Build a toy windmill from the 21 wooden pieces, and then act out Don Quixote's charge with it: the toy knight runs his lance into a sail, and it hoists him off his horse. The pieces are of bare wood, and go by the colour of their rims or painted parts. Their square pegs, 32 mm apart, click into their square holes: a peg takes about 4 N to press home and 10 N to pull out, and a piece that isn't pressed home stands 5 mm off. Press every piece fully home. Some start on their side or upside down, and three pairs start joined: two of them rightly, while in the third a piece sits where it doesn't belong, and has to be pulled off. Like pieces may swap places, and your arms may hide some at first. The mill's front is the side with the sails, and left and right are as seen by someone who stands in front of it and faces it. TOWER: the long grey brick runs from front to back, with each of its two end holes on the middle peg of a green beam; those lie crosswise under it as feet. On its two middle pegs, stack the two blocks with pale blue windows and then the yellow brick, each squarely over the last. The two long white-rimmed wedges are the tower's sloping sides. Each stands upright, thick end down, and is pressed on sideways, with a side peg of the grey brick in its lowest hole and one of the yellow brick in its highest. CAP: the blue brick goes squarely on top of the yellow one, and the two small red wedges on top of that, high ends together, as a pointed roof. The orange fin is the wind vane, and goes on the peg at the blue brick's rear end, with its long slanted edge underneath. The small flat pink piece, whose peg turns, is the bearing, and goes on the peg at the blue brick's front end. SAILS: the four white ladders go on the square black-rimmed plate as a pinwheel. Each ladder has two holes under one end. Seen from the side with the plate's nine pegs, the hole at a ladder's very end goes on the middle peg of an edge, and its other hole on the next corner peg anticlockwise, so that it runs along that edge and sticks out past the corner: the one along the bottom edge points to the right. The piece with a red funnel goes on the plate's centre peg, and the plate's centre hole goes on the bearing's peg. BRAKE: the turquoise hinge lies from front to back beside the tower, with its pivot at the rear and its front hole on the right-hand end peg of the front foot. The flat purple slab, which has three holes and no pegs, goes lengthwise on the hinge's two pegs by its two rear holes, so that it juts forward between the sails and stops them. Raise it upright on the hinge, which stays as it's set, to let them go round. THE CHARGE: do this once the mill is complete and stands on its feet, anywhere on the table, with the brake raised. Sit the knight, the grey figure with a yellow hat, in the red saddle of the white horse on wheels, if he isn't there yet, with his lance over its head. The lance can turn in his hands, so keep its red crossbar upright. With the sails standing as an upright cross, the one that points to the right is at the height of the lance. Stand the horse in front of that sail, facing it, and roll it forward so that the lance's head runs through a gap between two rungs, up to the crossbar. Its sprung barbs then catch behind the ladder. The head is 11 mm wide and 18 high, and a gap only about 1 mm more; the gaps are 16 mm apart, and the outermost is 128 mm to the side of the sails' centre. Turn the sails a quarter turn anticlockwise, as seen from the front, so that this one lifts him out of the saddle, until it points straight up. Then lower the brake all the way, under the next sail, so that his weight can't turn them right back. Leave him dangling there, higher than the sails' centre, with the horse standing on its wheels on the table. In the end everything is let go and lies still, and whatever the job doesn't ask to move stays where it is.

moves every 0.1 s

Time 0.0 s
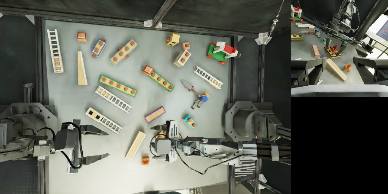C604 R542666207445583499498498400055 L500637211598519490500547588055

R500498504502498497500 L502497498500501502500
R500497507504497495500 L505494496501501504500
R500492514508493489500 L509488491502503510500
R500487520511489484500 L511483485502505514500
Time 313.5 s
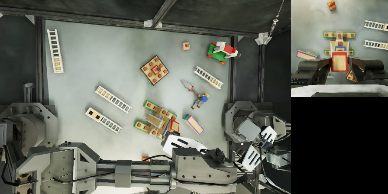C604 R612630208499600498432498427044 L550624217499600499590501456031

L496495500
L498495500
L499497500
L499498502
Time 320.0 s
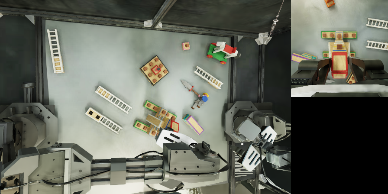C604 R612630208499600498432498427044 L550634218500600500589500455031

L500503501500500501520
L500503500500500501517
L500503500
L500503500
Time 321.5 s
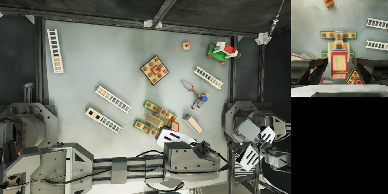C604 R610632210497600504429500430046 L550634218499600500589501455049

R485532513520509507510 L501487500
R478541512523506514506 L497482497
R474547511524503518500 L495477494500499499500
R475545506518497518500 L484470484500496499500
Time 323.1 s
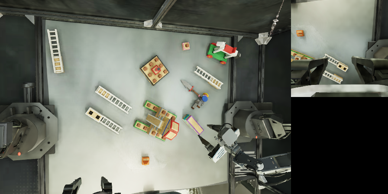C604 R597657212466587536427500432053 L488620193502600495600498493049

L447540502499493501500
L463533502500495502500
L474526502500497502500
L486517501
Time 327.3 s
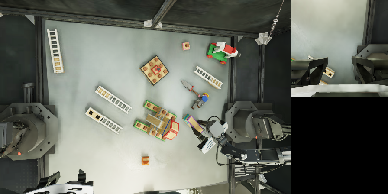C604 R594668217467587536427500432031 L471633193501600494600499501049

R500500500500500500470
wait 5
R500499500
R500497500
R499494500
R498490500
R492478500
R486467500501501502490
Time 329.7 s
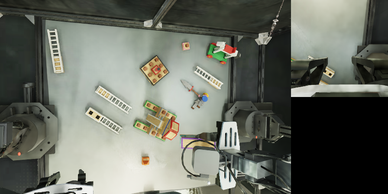C604 R560608216482598496496495400031 L471633193501600494600499501049

R453478524489448516490
R455489529490448520490
R459507533493453522490
R463520534495458522490
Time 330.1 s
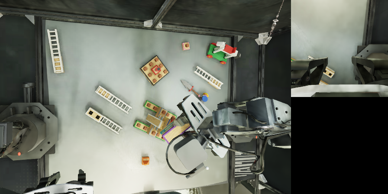C604 R544609228476592468565490425031 L471633193501600494600499501049

R472536530496468520490
R479547526497474517490
R492554516499483511490
R501558510500488506490
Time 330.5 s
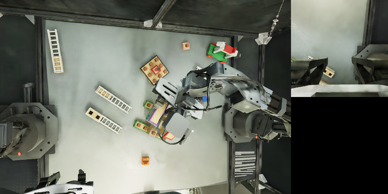C604 R538629238474587458586501449031 L471633193501600494600499501049

R506549501500493503490
R508541498500495501490
R505527497
R502518497499499501490
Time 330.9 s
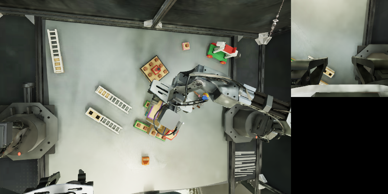C604 R541646239478588458589500454031 L471633193501600494600499501049

R499508498
R498501498
R498495498
R498493498
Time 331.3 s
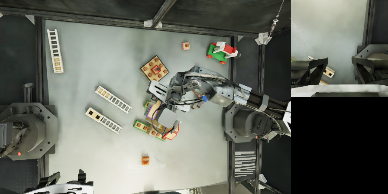C604 R541649239478588457589499454031 L471633193501600494600499501049

R498492498
R498492498
R497491498
R497491498
R498491499
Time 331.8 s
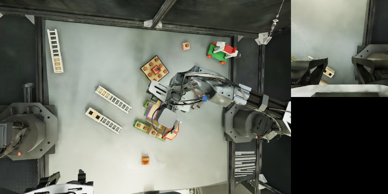C604 R541649238478587456589500454031 L471633193501600494600499501049

R499492500
R499494500
R499494500
R499495499
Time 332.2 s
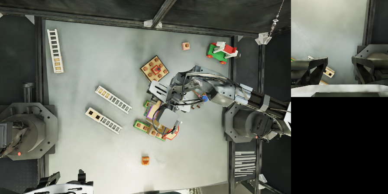C604 R541648238477587456589501454031 L471633193501600494600499501049

R500498499
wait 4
R500501499
R500503500
R500504500
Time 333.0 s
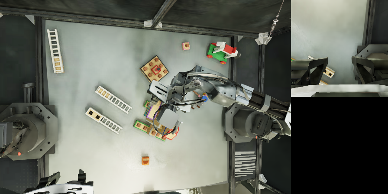C604 R541647238476587457589501454031 L471633193501600494600499501049

R500507500
R500510500
R500512501
R500512501
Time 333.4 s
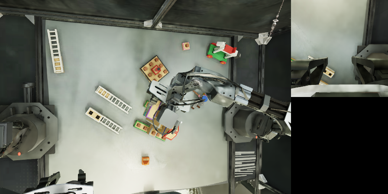C604 R540649238475587457589503454031 L471633193501600494600499501049

R500513500
R501515500
R501516499
R501518500499501497490
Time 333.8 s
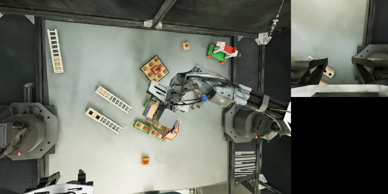C604 R540650238475587457589503454031 L471633193501600494600499501049

R501518500
R502518500
R502517500
R502518500
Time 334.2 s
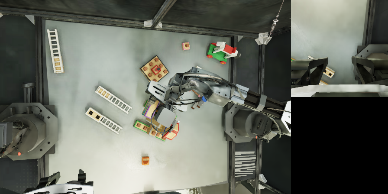C604 R540653238475587457588503453031 L471633193501600494600499501049

R501518500
R501518500
R502518500
R502516500
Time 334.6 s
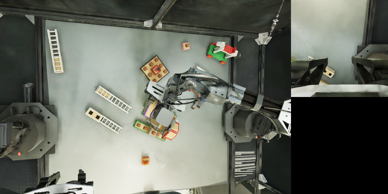C604 R540656238475587457589503454031 L471633193501600494600499501049

R502515500
R503515500
R504515499499500497490
R504514499499500497490
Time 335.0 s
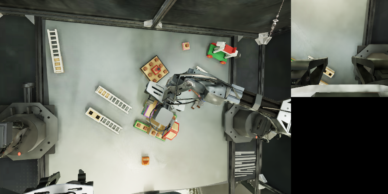C604 R540657238475587457589503454031 L471633193501600494600499501049

R504514499499500497490
R503512500499500497490
R503511499499500497490
R503511500499500497490
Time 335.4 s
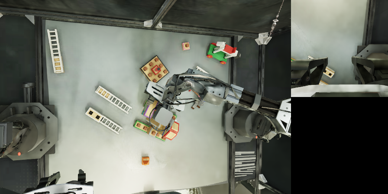C604 R541658238476587457588502453031 L471633193501600494600499501049

R502510500
R502510500
R502507500
R501503500
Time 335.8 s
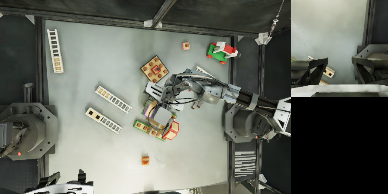C604 R541661238477587457589500454031 L471633193501600494600499501049

hold
hold
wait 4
R499500500
R499501500
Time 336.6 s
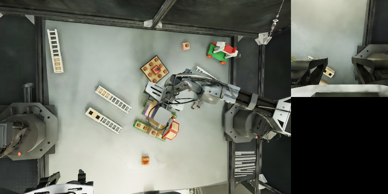C604 R542661238478587456589499454031 L471633193501600494600499501049

R499502500
R499502500
R500503500500500499490
R500503499
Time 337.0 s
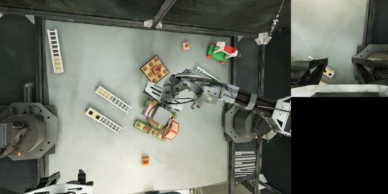C604 R542662238478587456589499454031 L471633193501600494600499501049

R500504500
R500505500
R501505501499500499490
R502506499
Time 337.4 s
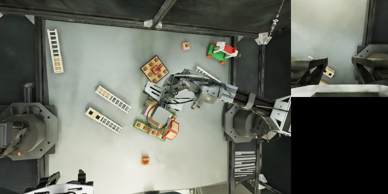C604 R542663238479587456588498453031 L471633193501600494600499501049

R502507500
R502508500500500498490
R504511499
R505512499
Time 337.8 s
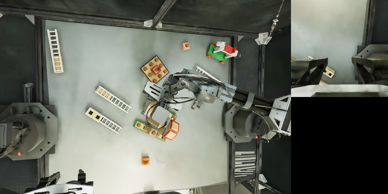C604 R542664238479587456588498453031 L471633193501600494600499501049

R505512499500499497490
R506514499499499497490
R506514499499499497490
R506516499500499496490
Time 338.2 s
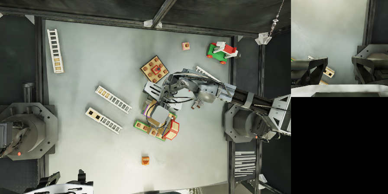C604 R542664238479587455588497453031 L471633193501600494600499501049

R500500500500500500490
R500500500
R501502500
R501503499
R502503499500500499520
R502503500500500499520
R501503500500500499517
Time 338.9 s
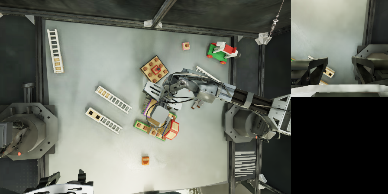C604 R542665238479587455588497453047 L471633193501600494600499501049

hold
hold
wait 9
R500498501 L501503497497500503500
R501496503 L502505494494500507500
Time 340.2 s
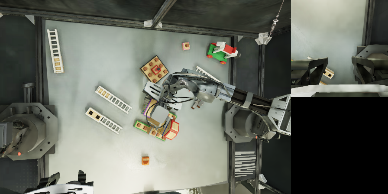C604 R542665238480587455588496453049 L471633193499600493600501500049

R502491504 L510509490486498513460
R502487507 L517510485479496516460
R501476511 L533511487469491515464
R499466515501500503500 L545510489462487513483
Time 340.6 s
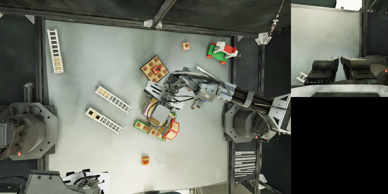C604 R544663239482587454588493454049 L478638188482592465598520501001

R497449515501500504500 L558508501459481505500
R497437512501500503500 L565506510459477498500
R504426504502499502500 L569505525463473491500
R511420496503498500500 L570504536467471487500
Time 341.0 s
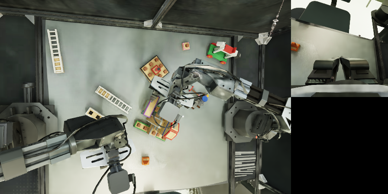C604 R545645241483587453588492454049 L501642194500566425596521518000

R522423483506497498500 L564505548474469485500
R531429471508496497500 L560506554478469484500
R541442458510494496500 L552508561483469484500
R549454452511494496500 L546511565486469484500
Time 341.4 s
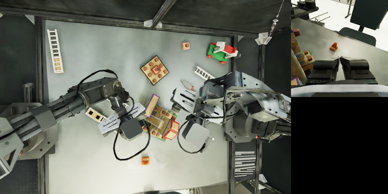C604 R554625234489591459589491455049 L519645211535545418589512545000

R559473452512495495500 L539515568490469485500
R564484453513495495500 L534519569492469486500
R568498460514495495500 L528527566495471489500
R570508465514494496500 L525534563497472491500
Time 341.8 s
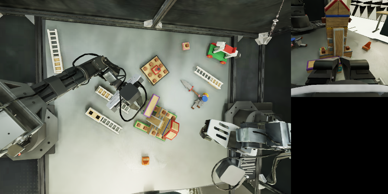C604 R580618216498597475591491459049 L533655238572529437565504576000

R571519475515494497500 L522537549499476494500
R572526481515494498500 L520536538500480495500
R564530490514495499500 L515527521501487497500
R556531496512495500500 L511519511501492498500
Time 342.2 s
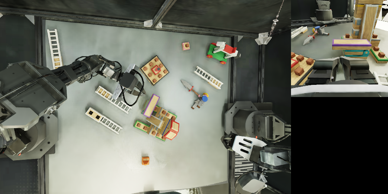C604 R604626209501600492593496463049 L538669251585526454547502588000

R539524501509497500500 L507507505501496499500
R527519502507498500500 L505499501
R514512502504499499500 L503495498
R504507501 L502494498
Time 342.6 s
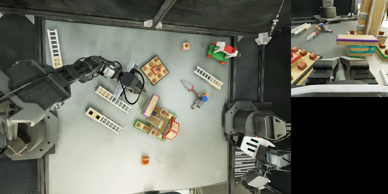C604 R614631210500600498594499465049 L539671252586527457544503590000

R500504501 L502493497
R499504500 L502493497
R499503500 L502493498
R499504500 L502493499
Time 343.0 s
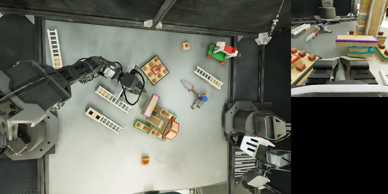C604 R614631210500600499594499465049 L539671251586527456545502589000

R499503500 L501495500
R499502500 L500496500
L500497501
hold
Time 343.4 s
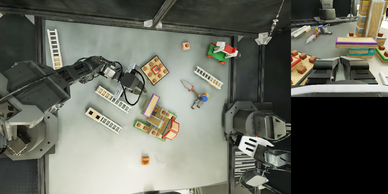C604 R614632210501600499594499465049 L540670251586526456545501589000

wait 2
L502500499
L504502498
L508503495
L512505493
